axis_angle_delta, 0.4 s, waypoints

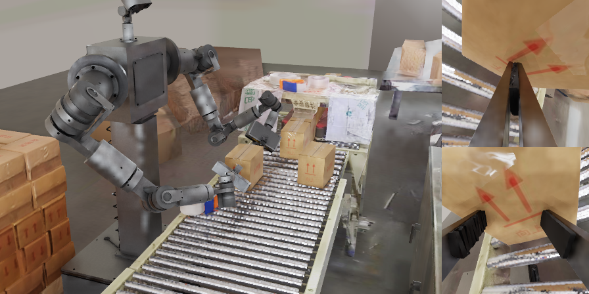R 333 180 77, -17 92 -35, 87 -4 -50, 62. L 348 406 80, -21 -69 -70, -76 -33 56, 0. Camera 937 -1678 925, -32 88 -34, 94 34 0

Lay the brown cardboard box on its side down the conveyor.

right position: 0.0 0.0 1.7; rotation: 0.96 0.20 -0.17 0.2; gripper: 6.2
left position: 0.0 -0.3 1.7; rotation: -0.90 -0.41 -0.17 0.3
